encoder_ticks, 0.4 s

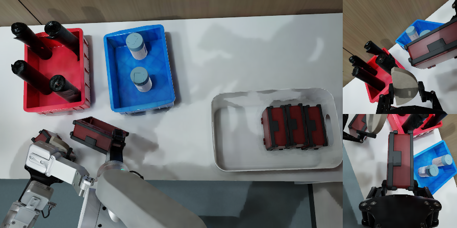R joints 102 23 -112 -87 74 45 1, 549 -3 213, 49 27 -83, 86 -30 41, 46. L joints -62 48 94 -109 -60 16 47, 541 136 189, 92 -18 -35, -33 -83 -45, 45. Camera 459 -194 861, 25 10 -96, 4 -100 -9
3212,2314,771,1063,2886,2564,2060,46,1339,2599,3112,813,1369,2225,2587,45

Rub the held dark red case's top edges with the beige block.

3203,2316,763,1020,2862,2561,1981,0,1379,2635,3093,836,1346,2075,2517,41
